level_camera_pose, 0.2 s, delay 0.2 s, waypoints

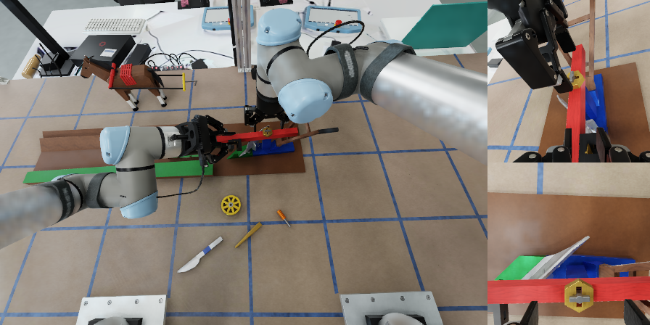R 51 540 359, 0 100 1, 100 0 8, 80. L -61 532 318, 72 59 38, 15 39 -91, 27. Camera 696, -4 91 41, 100 5 0
R513635340500600501600500508080 L485633330572559538515539409027

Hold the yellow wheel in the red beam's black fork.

R513622340500600501600500509080 L485633330572558538516539409027
